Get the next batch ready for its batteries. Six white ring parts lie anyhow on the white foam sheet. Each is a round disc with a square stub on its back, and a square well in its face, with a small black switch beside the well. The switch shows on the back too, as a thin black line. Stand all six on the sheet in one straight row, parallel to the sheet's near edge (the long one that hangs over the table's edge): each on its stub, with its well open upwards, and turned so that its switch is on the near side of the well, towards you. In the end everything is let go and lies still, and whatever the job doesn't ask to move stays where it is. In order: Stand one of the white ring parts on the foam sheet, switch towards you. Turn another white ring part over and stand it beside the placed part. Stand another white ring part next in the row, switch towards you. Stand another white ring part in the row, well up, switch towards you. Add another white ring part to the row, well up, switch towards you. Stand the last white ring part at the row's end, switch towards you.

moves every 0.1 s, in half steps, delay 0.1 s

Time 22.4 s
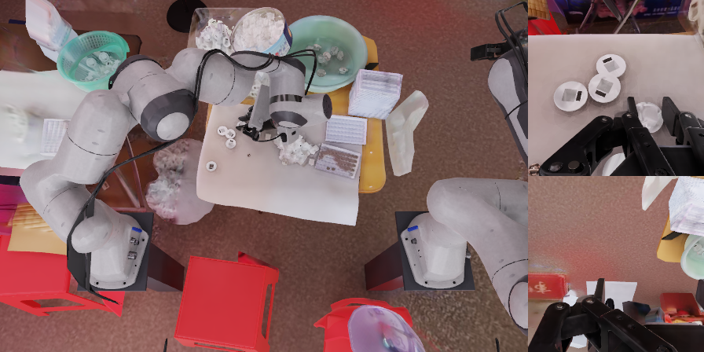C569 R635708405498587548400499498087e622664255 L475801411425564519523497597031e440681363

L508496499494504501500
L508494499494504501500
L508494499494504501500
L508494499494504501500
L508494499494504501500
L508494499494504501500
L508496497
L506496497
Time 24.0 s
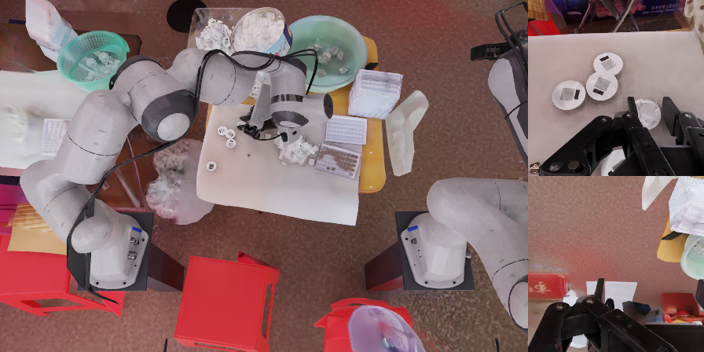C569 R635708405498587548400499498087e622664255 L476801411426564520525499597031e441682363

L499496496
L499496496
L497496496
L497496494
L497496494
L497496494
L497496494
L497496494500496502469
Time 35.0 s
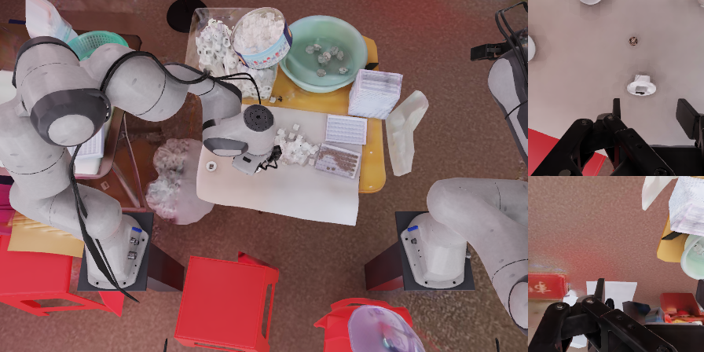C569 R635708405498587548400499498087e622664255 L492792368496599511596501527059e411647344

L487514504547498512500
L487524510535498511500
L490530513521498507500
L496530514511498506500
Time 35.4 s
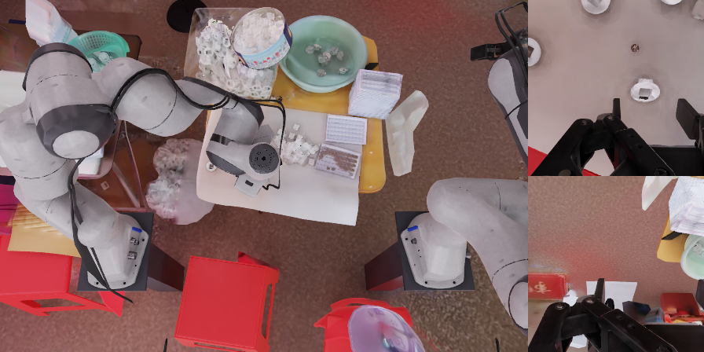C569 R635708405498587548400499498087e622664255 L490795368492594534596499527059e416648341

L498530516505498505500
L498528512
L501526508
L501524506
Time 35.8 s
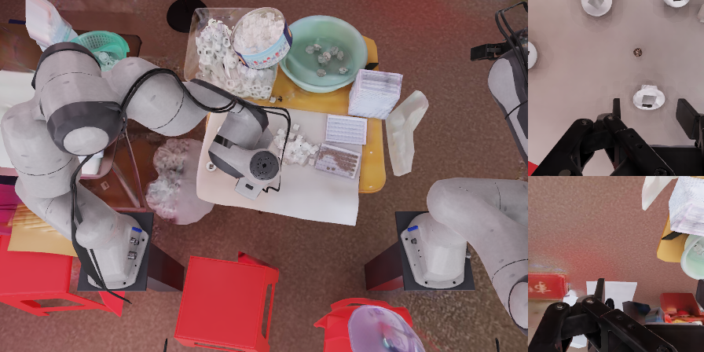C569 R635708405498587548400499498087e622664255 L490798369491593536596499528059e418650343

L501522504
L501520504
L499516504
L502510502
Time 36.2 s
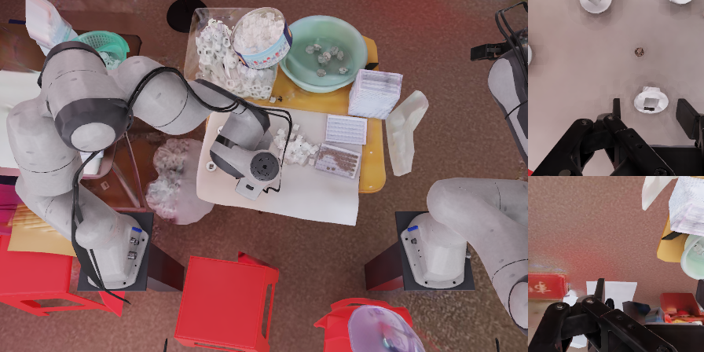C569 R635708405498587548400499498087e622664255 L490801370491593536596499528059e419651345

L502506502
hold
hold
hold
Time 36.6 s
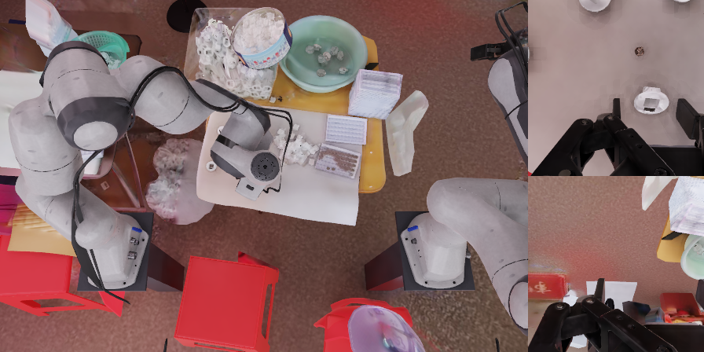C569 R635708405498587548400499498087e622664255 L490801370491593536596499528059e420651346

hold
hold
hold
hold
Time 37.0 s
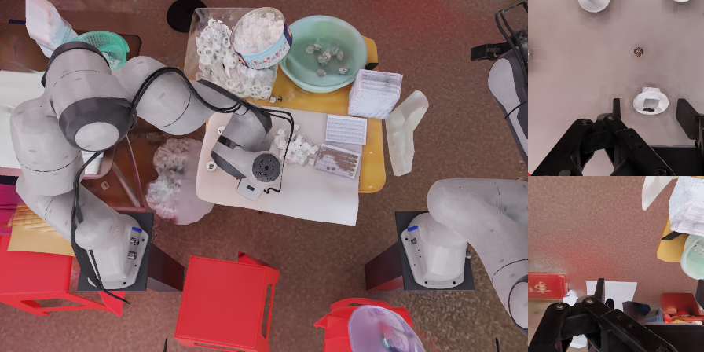C569 R635708405498587548400499498087e622664255 L490802370490593536596500528059e421652346

hold
hold
hold
L498500500498500500460
L498500500498500500460
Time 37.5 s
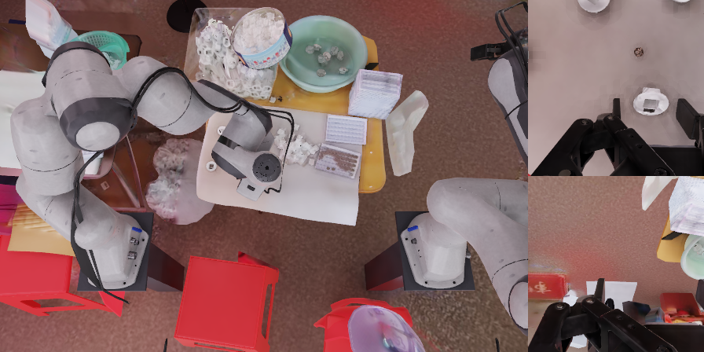C569 R635708405498587548400499498087e622664255 L490802370489593536596500528055e421652346

L498500500498500500460
L500500500498500500460
L500498498498500500466
L500500498498500500468
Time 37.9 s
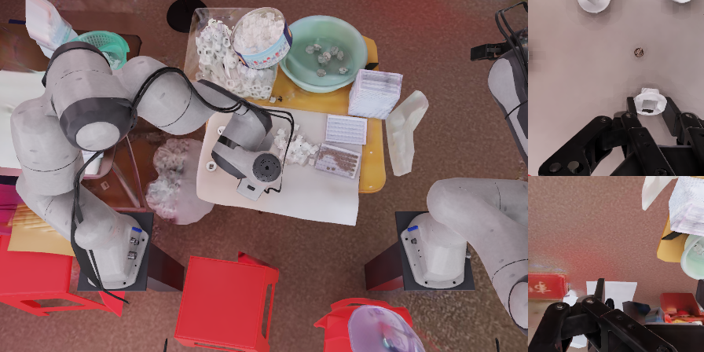C569 R635708405498587548400499498087e622664255 L490802370489593536596500528032e421652346

L498500498498500500468
L498500498498500500468
L498500498
L498500498
L498500498
L498500498
L498488498
L498476498
L498454498496502501490
L498432500492504501490
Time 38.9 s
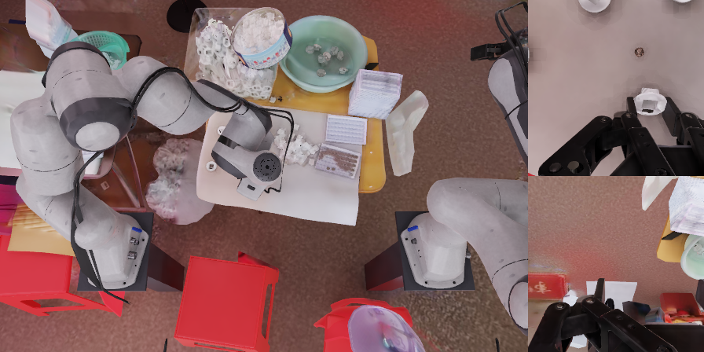C569 R635708405498587548400499498087e622664255 L490801370489593535596501528032e419651345

L486426500482510500490
L471428502474514501490
L451450502466518499490
L439468500460520497490
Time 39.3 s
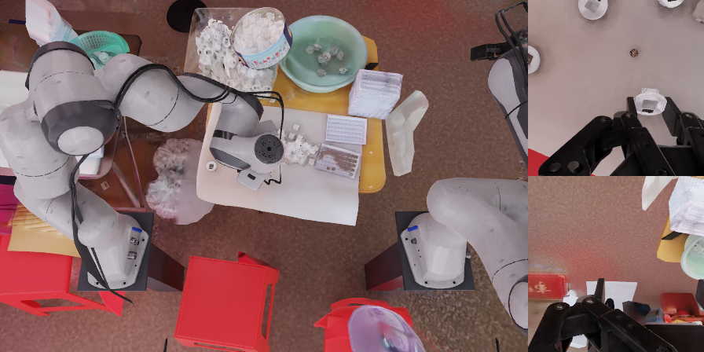C569 R635708405498587548400499498087e622664255 L490793370489596525597505525032e415648342

L432484497458520496490
L430490495458520494490
L434492493461522493490
L436492493461522493490
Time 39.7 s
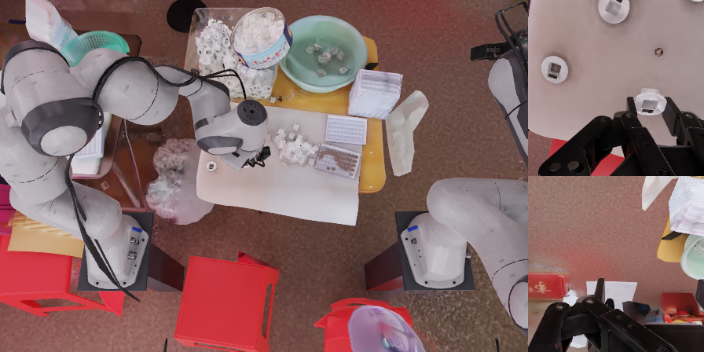C569 R635708405498587548400499498087e622664255 L481791370491600502599509514032e408644340

L438492494461522491490
L436492493461520493490
L443502492461520493490
L453510492459520490490
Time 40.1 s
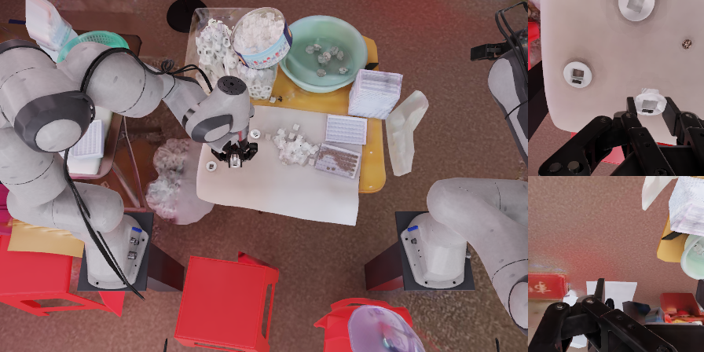C569 R635708405498587548400499498087e622664255 L473791370495598481600506503032e404644341

L471520490467516492490
L491526489473512492490
L503526490479508493490
L507522493482506496490
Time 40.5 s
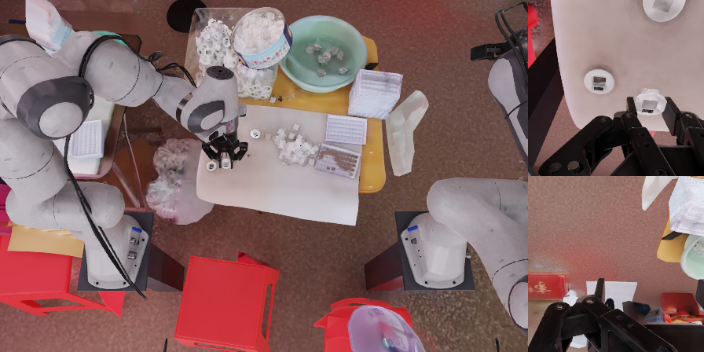C569 R635708405498587548400499498087e622664255 L467794369496594467600502495032e401645347

L504516497488504498490
L502516502492504499490
L499516504
L497518506
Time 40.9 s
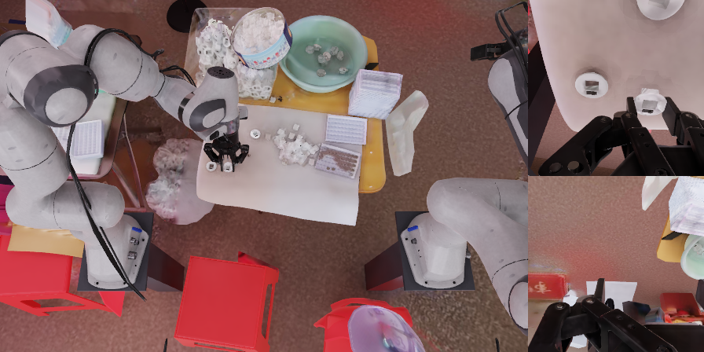C569 R635708405498587548400499498087e622664255 L468797368497592461600500493032e401648353

L499514506
L501510506
L501506506
L501504506
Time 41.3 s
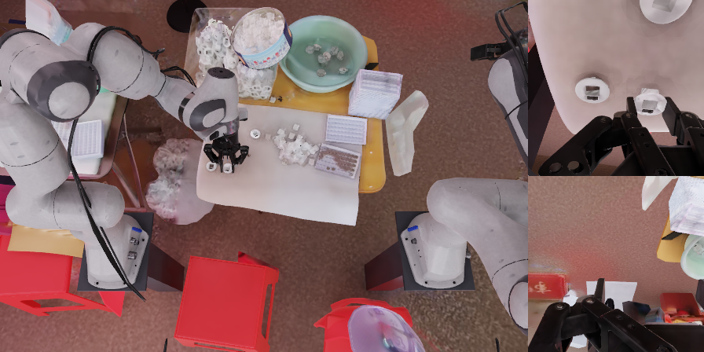C569 R635708405498587548400499498087e622664255 L468799368497592460600500493032e401649355

L501502506
L501502508
L501502508
L501502506
L501502506
L501502506
L501502506
L501502506
L501502506
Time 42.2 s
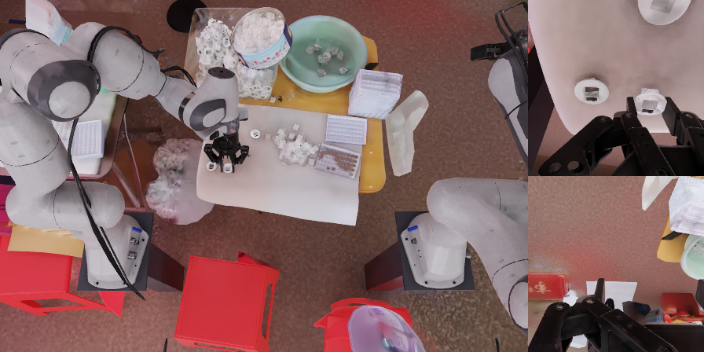C569 R635708405498587548400499498087e622664255 L468799368497592460600500492032e401649355

L499502504
hold
hold
hold
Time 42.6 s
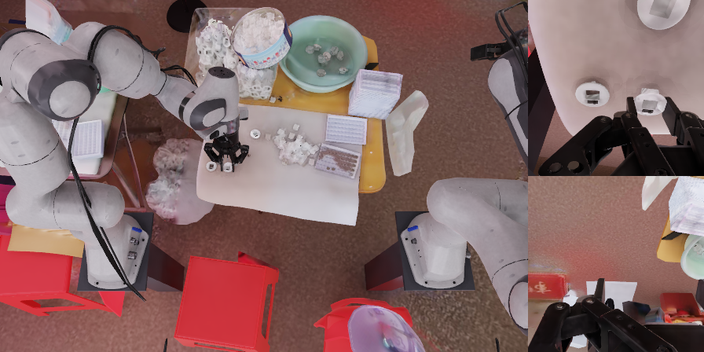C569 R635708405498587548400499498087e622664255 L468799369497592461600500491032e401650356

hold
L502506500
L504510501
L504512501
L504512501
L504510501500496500514
L504506501500496500511
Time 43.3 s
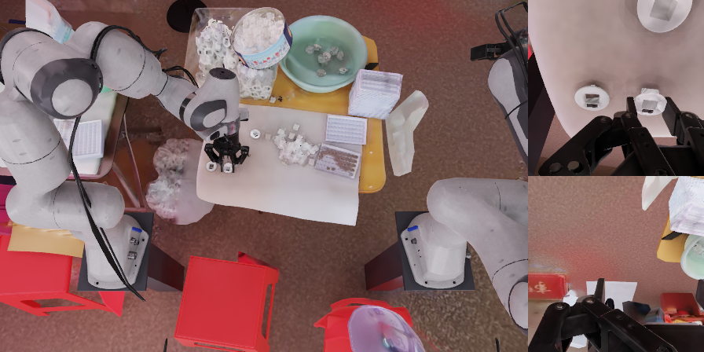C569 R635708405498587548400499498087e622664255 L468800369496592461600500491032e402650357

L504502501500498500511
L504502501502498500505
hold
hold
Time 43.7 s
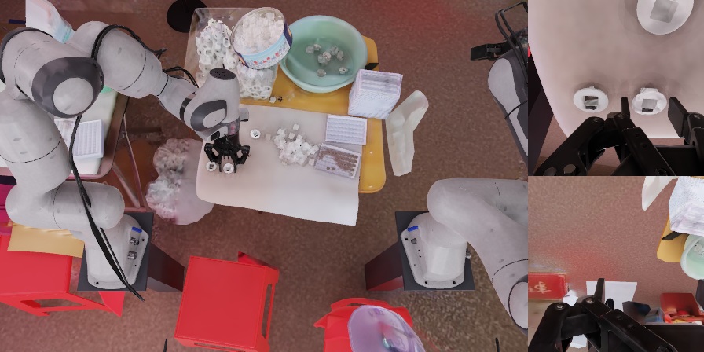C569 R635708405498587548400499498087e622664255 L468801369496592460600500491043e402651358

hold
hold
hold
hold
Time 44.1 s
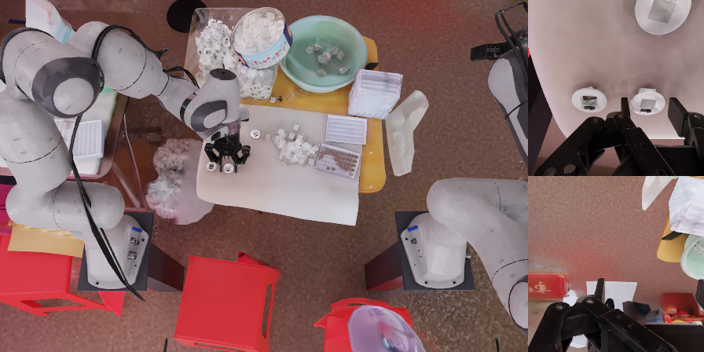C569 R635708405498587548400499498087e622664255 L468801369497592461600500492043e402651358

hold
L498490502
L498478502
L499458508502498500500
L498438512506494503500
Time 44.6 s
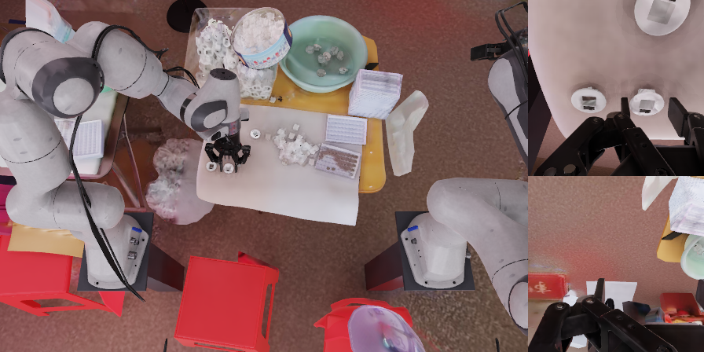C569 R635708405498587548400499498087e622664255 L469801369497592461600500492043e402650356

L496430528516484504500
L492430541523476509500
L488446561529468510507
L484464573533464510507
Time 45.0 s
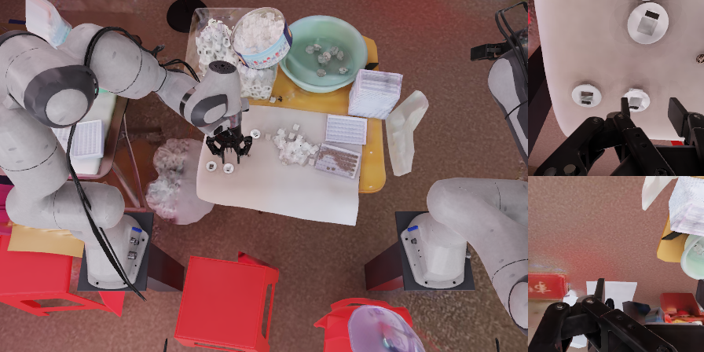C569 R635708405498587548400499498087e622664255 L471794375499595468600502501045e401647351

L485480554525474507500
L484494556527474506500
L486504559528472504500
L488504545524478503500
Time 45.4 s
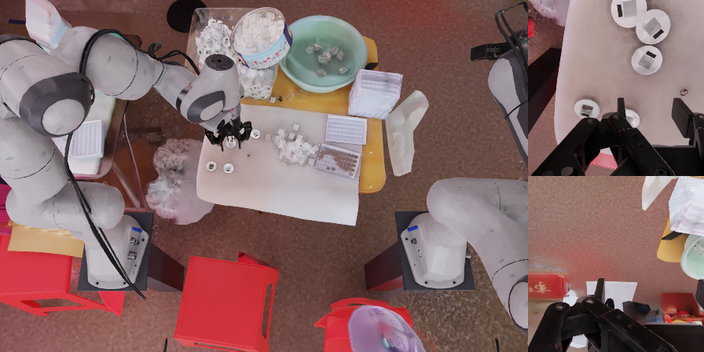C569 R635708405498587548400499498087e622664255 L470791387500599484598503518051e401645347

L488512533524476503500
L491520525524474501500
L492530513520478503500
L492534503512486502500
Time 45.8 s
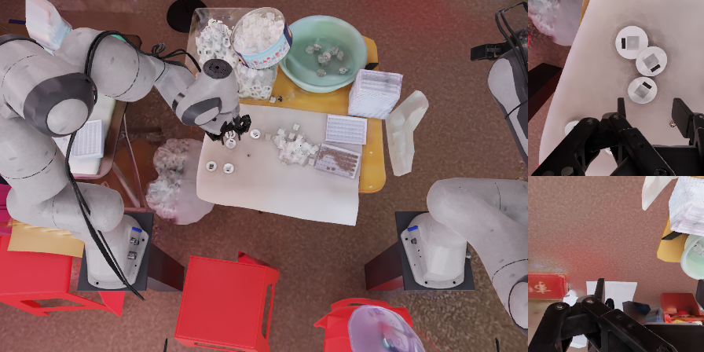C569 R635708405498587548400499498087e622664255 L470793392500600495596501529051e402646347

L494532497506492501500
L494530499
L494526499
L494524499
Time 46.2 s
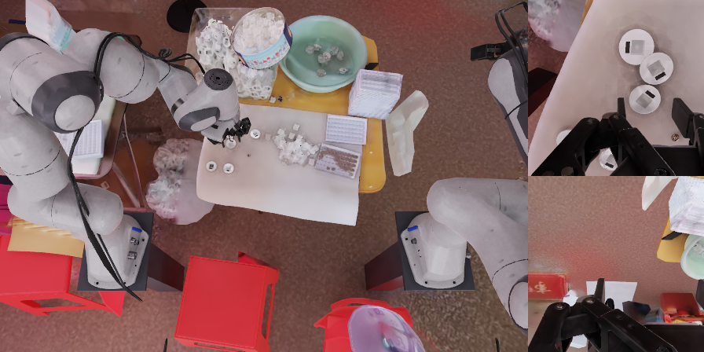C569 R635708405498587548400499498087e622664255 L470798392500600500594500534051e404647350

L496520499
L496518499
L498516500
L498512502
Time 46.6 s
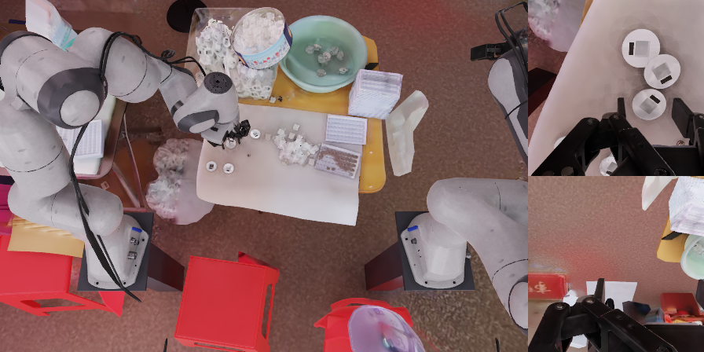C569 R635708405498587548400499498087e622664255 L469801392500600500594500534051e405648352

L498508502
L499504504
hold
hold
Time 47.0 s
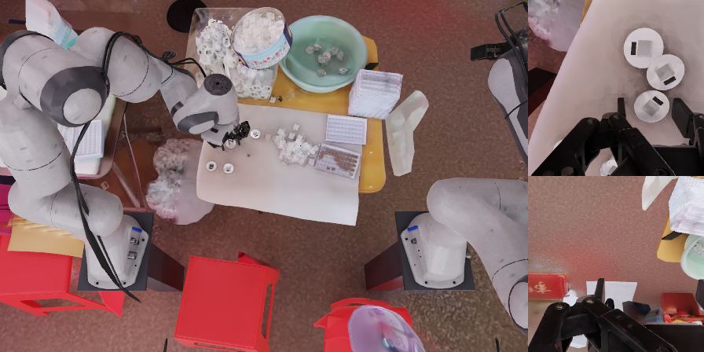C569 R635708405498587548400499498087e622664255 L469802392500600500594500534051e405649353

hold
hold
hold
hold
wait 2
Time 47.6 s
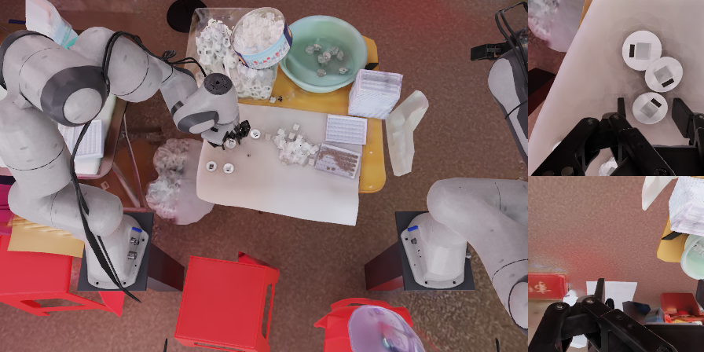C569 R635708405498587548400499498087e622664255 L469802392500600500594500534051e405649353

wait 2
L498498500500500500460
L498498500500500500460
L498498500500500500460
L498498500500500500463
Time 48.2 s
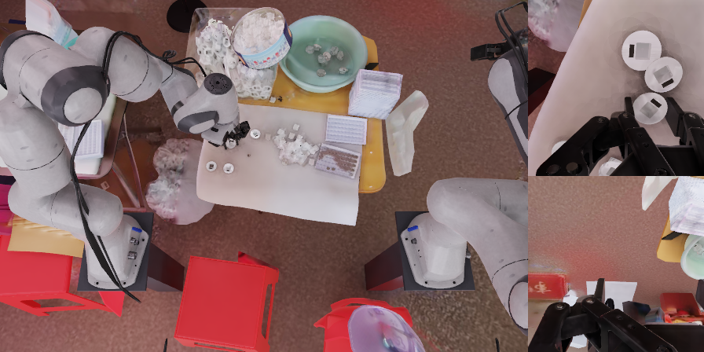C569 R635708405498587548400499498087e622664255 L469802392500600500594500534032e405649353

L498498500500500500468
L498498500500500500468
L498498500500500500468
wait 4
L498486500
L498474500
L498452498500496500490
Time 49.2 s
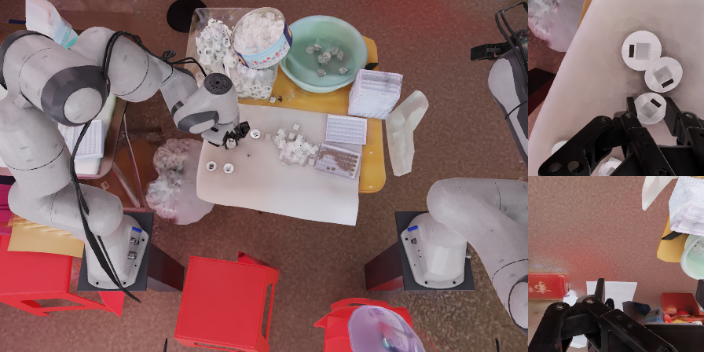C569 R635708405498587548400499498087e622664255 L469802392501600500594500535032e405649352

L496434497500492502490
L495432493500478502490
L491436491500466502490
L492456483500456502490
